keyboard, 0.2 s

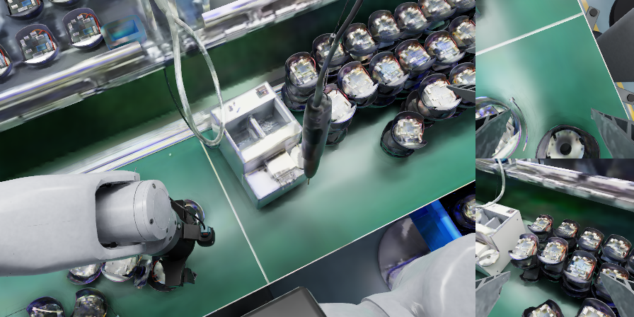R 364 521 350, -67 59 45, 56 1 83, 82. L -86 728 85, 24 97 -7, 3 -8 -100, 76. Camera 802, 0 94 35, 100 0 0

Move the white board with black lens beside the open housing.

L> a5 r2 s1 k1 q1 l1
